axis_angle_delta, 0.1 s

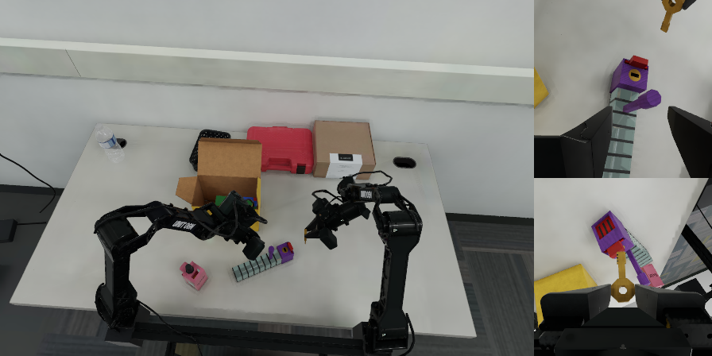R 306 -155 159, -25 72 -65, -92 3 38, 26. L 261 7 175, 15 -62 -77, -75 -58 33, 41. Camera -138 -41 1136, 55 3 -84, 9 -100 2

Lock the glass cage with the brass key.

right position: -0.5 1.6 -0.3; rotation: 0.25 -0.56 0.79 10.2; gripper: 0.0
left position: 0.0 0.0 0.0; gripper: 4.1
